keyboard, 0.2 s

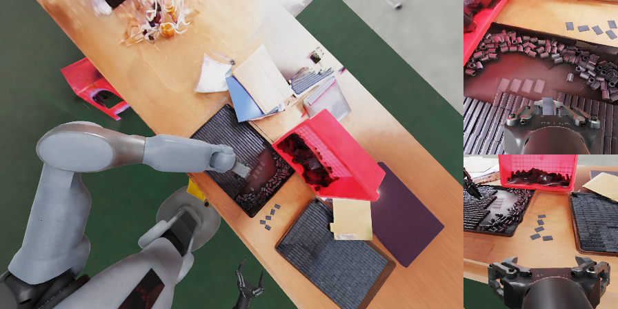R 123 724 -473, 44 59 67, 83 1 -56, 103. L 96 761 -38, 42 88 -24, -51 1 -86, 20. Camera 829, 1 100 10, 100 -1 0

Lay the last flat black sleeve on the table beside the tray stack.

L> d17 s25 l1 x3
